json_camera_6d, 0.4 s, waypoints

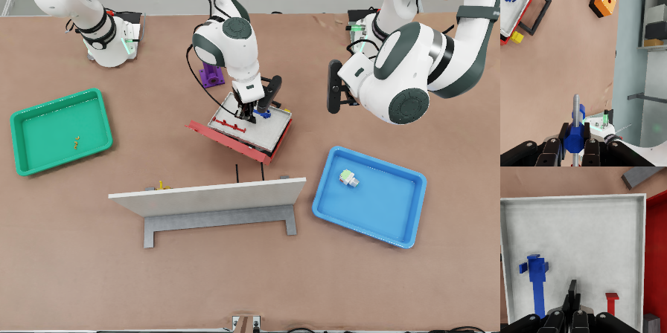R -3 -165 1056, 9 47 88, -46 80 -39, 7. L 270 -256 879, -3 -43 90, -6 -90 -44, 21. Camera 1043, -1 -33 -94
{"right": {"position": [-0.003, -0.165, 1.056], "rotation": [0.885, 0.368, -0.284, -0.457, 0.801, -0.386], "gripper": 0.007}, "left": {"position": [0.270, -0.256, 0.879], "rotation": [-0.998, 0.064, -0.005, -0.056, -0.899, -0.435], "gripper": 0.021}}

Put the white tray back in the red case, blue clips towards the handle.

{"right": {"position": [0.003, -0.160, 1.063], "rotation": [0.887, 0.359, -0.291, -0.452, 0.804, -0.386], "gripper": 0.000}, "left": {"position": [0.270, -0.256, 0.879], "rotation": [-0.998, 0.064, -0.005, -0.055, -0.899, -0.435], "gripper": 0.000}}
